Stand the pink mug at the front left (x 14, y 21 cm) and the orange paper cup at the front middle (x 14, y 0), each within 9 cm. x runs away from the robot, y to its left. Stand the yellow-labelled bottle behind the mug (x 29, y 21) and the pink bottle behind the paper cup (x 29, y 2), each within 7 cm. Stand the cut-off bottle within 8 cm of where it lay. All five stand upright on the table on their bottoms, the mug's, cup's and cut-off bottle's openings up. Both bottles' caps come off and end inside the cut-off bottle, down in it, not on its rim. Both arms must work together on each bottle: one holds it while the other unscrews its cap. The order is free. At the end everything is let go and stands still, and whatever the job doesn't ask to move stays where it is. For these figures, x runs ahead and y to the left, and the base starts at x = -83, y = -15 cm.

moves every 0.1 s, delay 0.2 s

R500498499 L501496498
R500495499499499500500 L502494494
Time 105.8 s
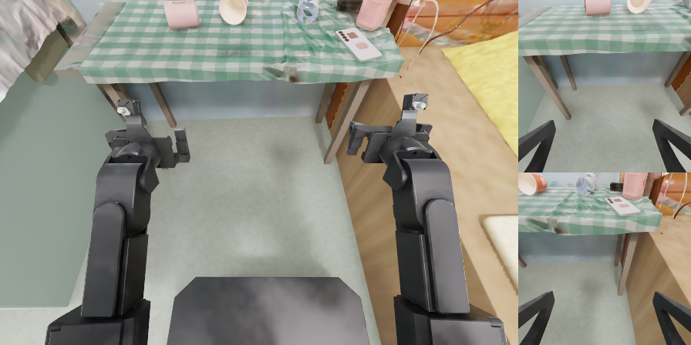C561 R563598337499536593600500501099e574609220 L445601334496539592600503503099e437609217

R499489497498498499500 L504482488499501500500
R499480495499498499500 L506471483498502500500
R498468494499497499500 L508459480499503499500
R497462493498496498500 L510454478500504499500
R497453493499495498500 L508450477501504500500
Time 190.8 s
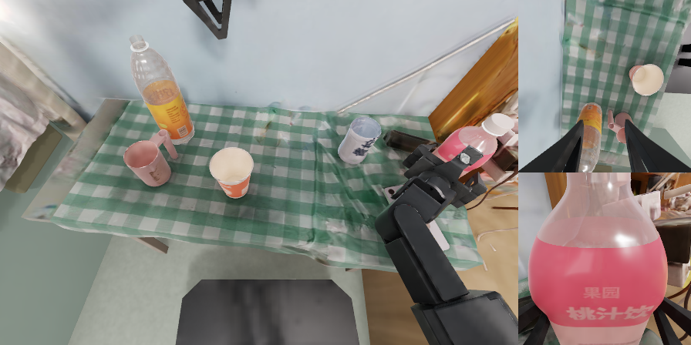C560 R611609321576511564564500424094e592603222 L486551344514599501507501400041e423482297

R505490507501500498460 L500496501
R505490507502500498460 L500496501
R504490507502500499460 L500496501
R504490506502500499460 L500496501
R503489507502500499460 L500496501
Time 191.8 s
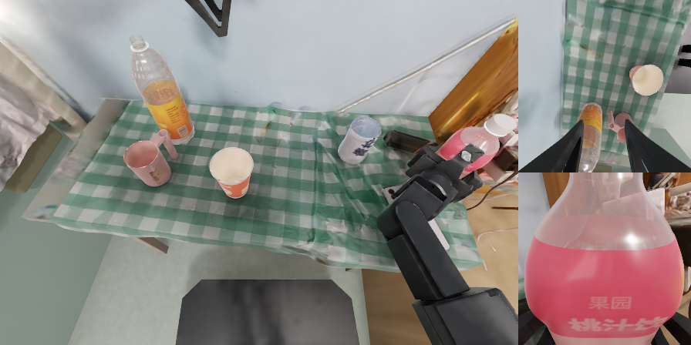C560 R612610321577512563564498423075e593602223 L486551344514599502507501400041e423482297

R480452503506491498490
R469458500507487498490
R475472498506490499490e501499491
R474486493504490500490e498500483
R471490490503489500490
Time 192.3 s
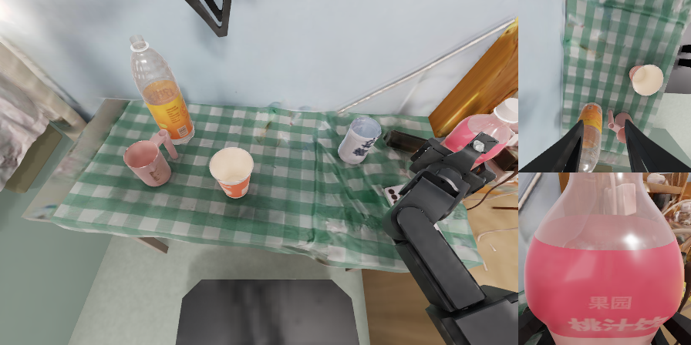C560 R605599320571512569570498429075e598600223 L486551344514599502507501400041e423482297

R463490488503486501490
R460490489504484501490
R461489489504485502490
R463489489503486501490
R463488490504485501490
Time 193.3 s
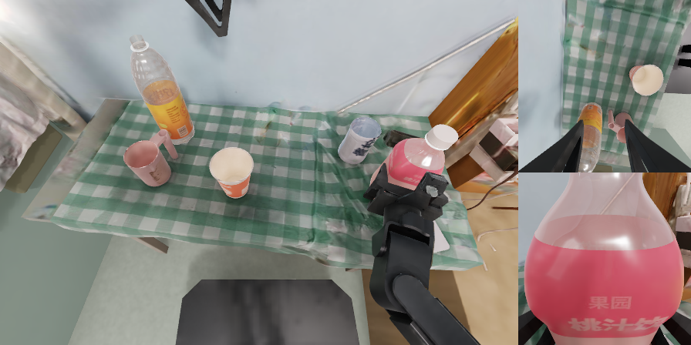C560 R571603309530512595595498470075e599598206 L486551344514599502507501400041e423481297

R468487507503486502490
R467486514503484501490
R472483517504486500490
R474480523506487500490
R471484525505486500490
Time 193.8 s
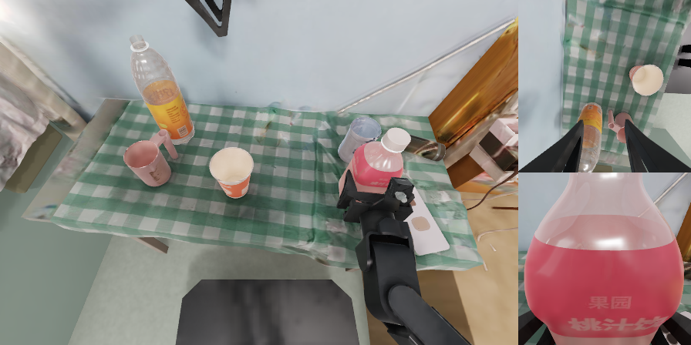C560 R556604310509514599600499491075e600598208 L486551344514599502507501400041e423481297

R473487524504487500490
R473486524504487500490
R472486525504485499490
R474486524504486499490
R476485525504487499490e502497531
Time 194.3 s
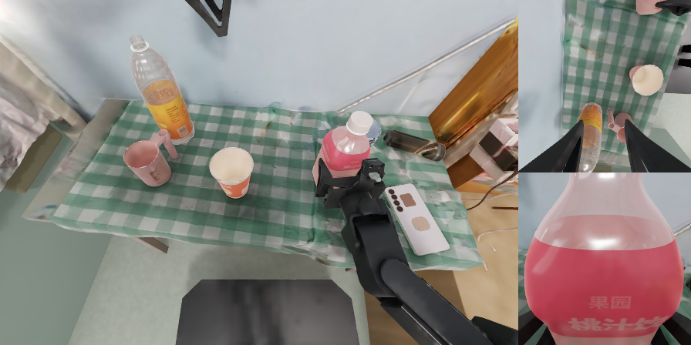C560 R539604319482513598598501518075e602598220 L486551344514599502507501400041e423481297

R472487524503486500490e500497531
R475486524504488501490
R473484526504488500490
R469485525504486501490
R470484523504487501490
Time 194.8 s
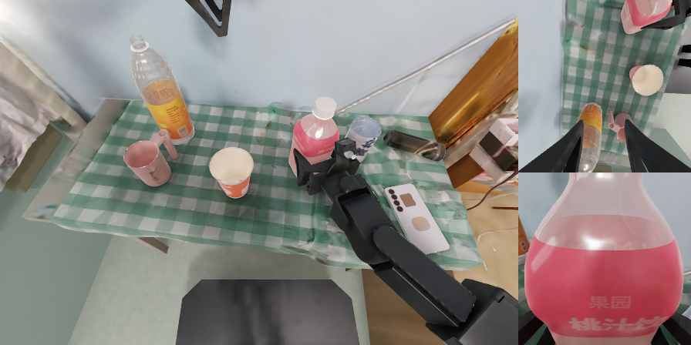C560 R528604327463513592593500538075e602597232 L486551344514599502507501400041e423481297

R471485525504487501490
R467485525503485501490
R471485525503488500490
R470483525504488501490 L500499500500500500517
R466485524503485502490 L500500500500500500517
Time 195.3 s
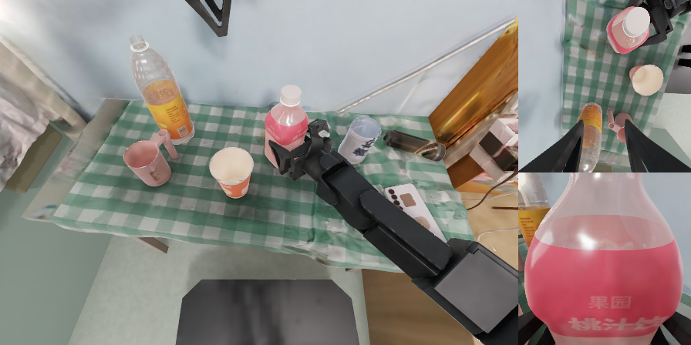C560 R511604336439513578579500561075e599594249 L486551344514599502507501400041e423481297

R470485525503487501490 L500500500500500500509
R471484526504488501490e483488538 L501504501500500501500
R469486525503486501490 L503508503500501502500
R472486525502489501490 L503509503499502503500
R478487524503492501490 L504517506500502505500
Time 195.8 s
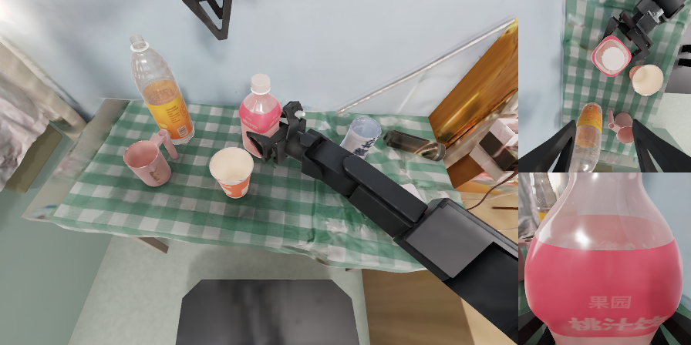C560 R496605344421512560561502579075e594590264 L487551345513599502506501400057e425482298

R482492518503492502490 L505523507500502505500
R485495515502494501490 L506526504498503505500
R491495512502497500490 L504523503498502504500
R494491507503499501490 L502518505499501504500
R496489507503499501490 L501516504499501503500
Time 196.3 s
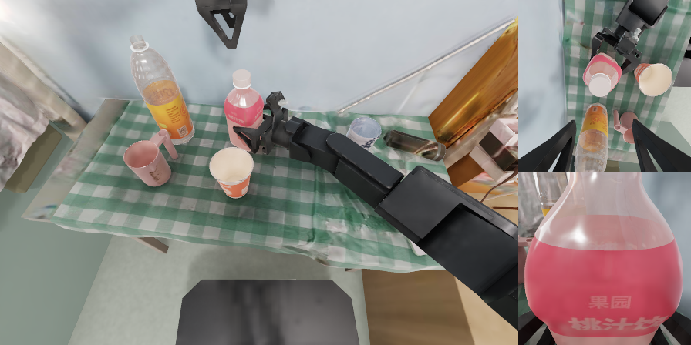C560 R489609349415513551552502585075e587587274 L490557347507600502502502400057e431484301

R494488505503498501490 L501515503499501503500
R494489506503499501490 L501514502499501503500
R495489506503499501490 L501513502
R496491506503499501490 L501514501499502502500
R497492506503499500490 L500515501499502503500
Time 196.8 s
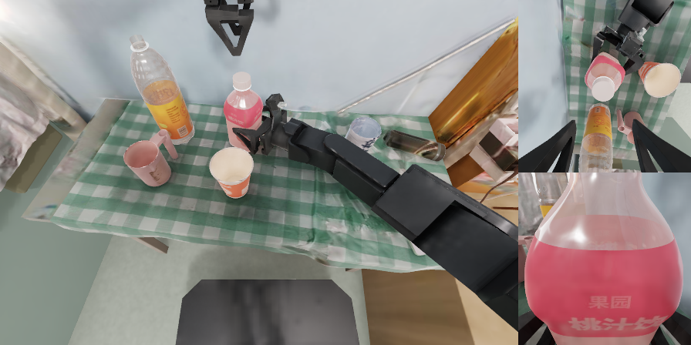C560 R489609350415511552552502585075e586587275 L491561349503600502500502400057e435486303

R497492505 L500512501
R497492505 L500508499
R497492505 L498506499
R497492505 L498506499
R497492505 L498506499
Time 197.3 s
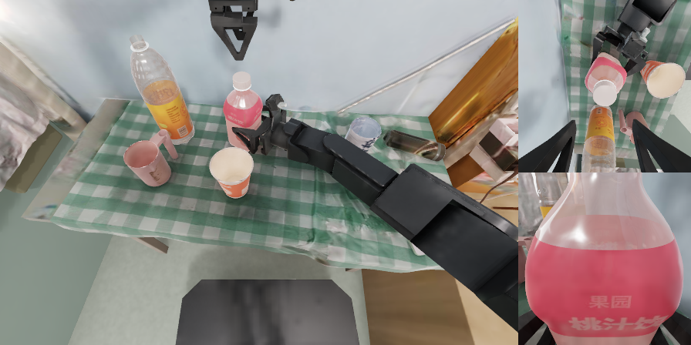C560 R489609350415510551552502586075e586586275 L492563350501600501498502400057e437487304

R498492504 L498506499
R499492504 L498505499
R499492503 L499503500
R499492502
R499492502
R499492502
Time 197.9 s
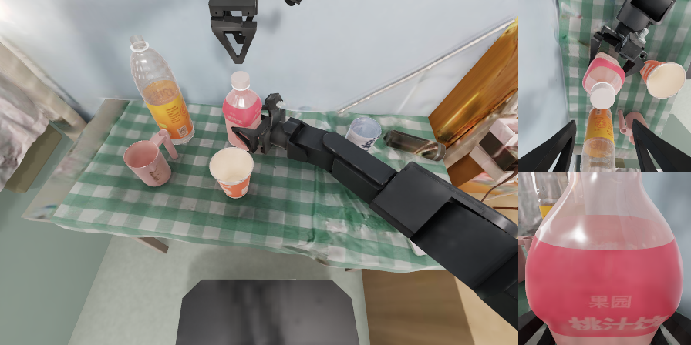C560 R489609351415510551551501586075e585586276 L492565350500600501498501400057e437488305

R499492502
R499492502
R499492502
R499494502
R499495501
R499495501
R499496501
R500495501
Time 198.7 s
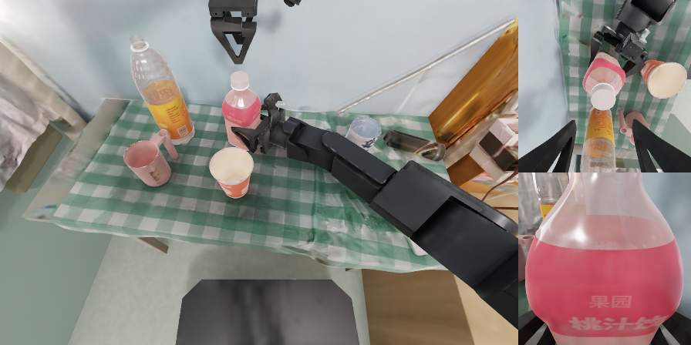C560 R488609351415511551551500586075e585586276 L491565350500600501498501400057e437489305

R499496500
R499496500
R499495500
R499495500
R499495500
R499495500
R499495500 L499505500
R499496500 L499512501
R499496500 L499522500
R499496500 L499528501
R499496500 L500528500e496524506
R499496500 L500525499e496524505
R499496500 L505513498499499497500
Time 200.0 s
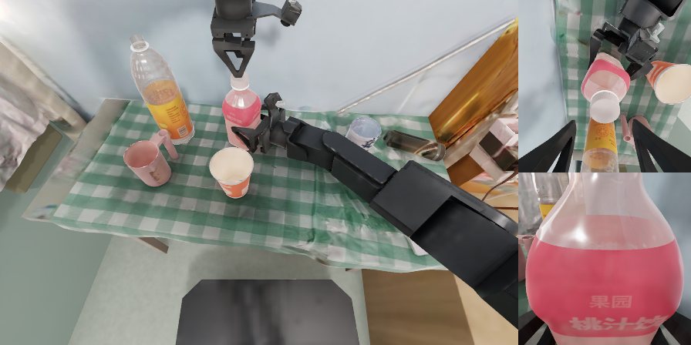C560 R488609351415511551551500586075e585586277 L490574351499600502498502400057e437494306

R499496500 L500504501
R499497500 L500501503
R499497499 L499500502
R499497500
R499497499 L499499500500499500460
